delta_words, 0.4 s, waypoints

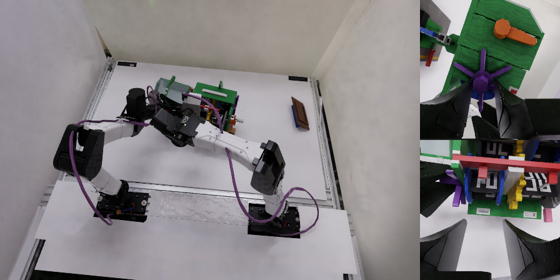R -50 719 444, 18 57 80, 98 -2 -21, 56. L -95 741 530, 85 26 45, 10 -93 35, 34. Camera 922, 2 88 47, 100 -2 0

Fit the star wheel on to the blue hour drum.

R right 19 up 8 near 25 tipaway 14 ccw 13 tipright 10 close 1 L left 28 up 5 near 12 tipaway 0 open 1
